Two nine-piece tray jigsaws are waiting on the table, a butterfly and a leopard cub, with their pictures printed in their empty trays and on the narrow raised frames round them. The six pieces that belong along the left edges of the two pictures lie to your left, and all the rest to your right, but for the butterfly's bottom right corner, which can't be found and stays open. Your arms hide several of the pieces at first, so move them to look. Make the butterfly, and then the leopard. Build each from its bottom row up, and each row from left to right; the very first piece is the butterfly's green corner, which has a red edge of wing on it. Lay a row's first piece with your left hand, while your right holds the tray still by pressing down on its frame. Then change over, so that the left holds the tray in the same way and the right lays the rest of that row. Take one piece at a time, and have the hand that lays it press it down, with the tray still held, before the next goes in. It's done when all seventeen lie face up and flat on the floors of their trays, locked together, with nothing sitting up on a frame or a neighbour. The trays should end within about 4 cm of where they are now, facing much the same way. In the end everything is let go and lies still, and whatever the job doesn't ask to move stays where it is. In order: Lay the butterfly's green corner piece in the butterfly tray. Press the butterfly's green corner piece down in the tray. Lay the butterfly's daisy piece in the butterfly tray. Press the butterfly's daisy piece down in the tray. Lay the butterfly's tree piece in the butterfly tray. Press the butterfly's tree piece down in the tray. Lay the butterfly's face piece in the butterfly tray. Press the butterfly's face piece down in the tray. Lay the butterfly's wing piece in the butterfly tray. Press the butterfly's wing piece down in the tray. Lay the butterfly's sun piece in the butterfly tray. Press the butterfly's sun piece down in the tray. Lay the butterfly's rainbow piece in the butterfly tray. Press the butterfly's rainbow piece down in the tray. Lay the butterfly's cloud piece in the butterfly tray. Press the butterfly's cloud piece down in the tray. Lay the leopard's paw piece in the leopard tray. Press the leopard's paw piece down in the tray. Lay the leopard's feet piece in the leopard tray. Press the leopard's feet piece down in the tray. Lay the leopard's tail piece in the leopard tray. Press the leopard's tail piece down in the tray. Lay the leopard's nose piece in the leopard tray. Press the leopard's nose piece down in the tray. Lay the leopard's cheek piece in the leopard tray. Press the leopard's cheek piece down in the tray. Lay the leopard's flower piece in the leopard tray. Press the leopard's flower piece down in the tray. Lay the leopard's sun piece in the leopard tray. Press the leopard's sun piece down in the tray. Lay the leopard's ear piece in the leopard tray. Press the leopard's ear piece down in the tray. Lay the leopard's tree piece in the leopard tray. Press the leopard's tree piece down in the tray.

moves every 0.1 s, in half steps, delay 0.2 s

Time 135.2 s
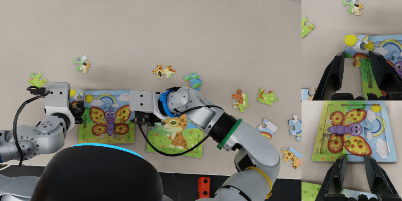C572 R487670293425567498497500600030e552629262 L452663302502574568600500497039e411612258

R509518491493504495500 L528508497
R509518491493502495500 L524504497
R509520491493502495500 L522504497504500500500
R511520493493502495500 L522504499
R509518491493502495500 L522506499
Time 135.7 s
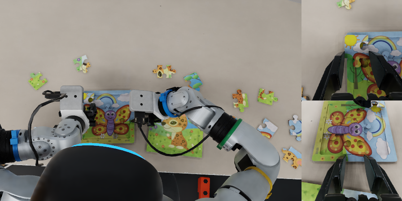C572 R487670293426567498497500600030e552629262 L458666301499574567600501501039e415622262

R509518491495502495500 L520506500504500500500
R509518491495504495500 L520502498
R511520493493504495500 L518498498
R511518493493502495500 L512494501
R511520493493502495500 L512494501503504496500
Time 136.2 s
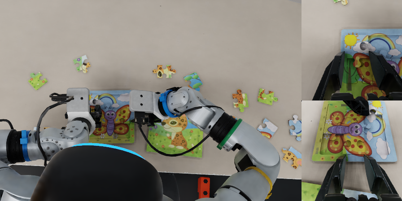C572 R487670293426567498497500600030e552629262 L460668301496574567600502503039e417626263

R509518491493502495500 L512494501503504496500
R509518491493502493500 L514492500503504496500
R509518491493502493500 L512494499
R511520493493504493500 L508496497
R511520493493504495500 L504498500
